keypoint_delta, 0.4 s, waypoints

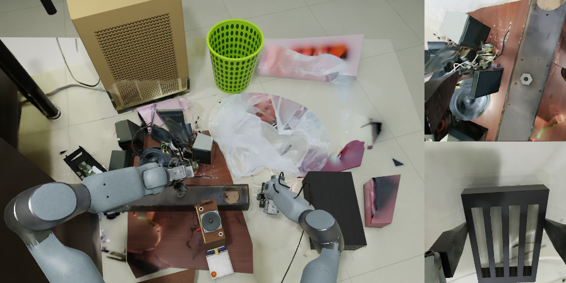R 260 1514 482, 3 99 16, -98 0 20, 78. L -129 1145 477, 25 88 41, 25 35 -90, 96. Camera 1528, -1 88 48, 100 2 0

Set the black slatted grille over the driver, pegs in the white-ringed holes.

R492460491486498503517500496 L495498511501502500497496506
